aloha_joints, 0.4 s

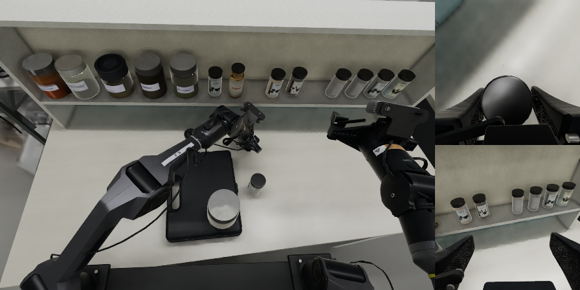R joints -17 52 -40 -1 17 1, 301 -371 305, 89 -21 -40, -23 -97 -1, 99. L joints -46 151 -137 -4 52 7, 421 -161 54, 30 -37 -88, -78 -62 0, 60. Camera 14 -21 694, 51 -5 -86, -5 -100 3
[-0.805, 2.638, -2.399, -0.075, 0.914, 0.129, 0.60, -0.292, 0.913, -0.700, -0.024, 0.297, 0.026, 0.99]

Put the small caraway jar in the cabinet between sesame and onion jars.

[-0.800, 2.619, -2.387, -0.078, 0.901, 0.138, 0.61, -0.289, 0.917, -0.695, -0.024, 0.289, 0.023, 0.97]
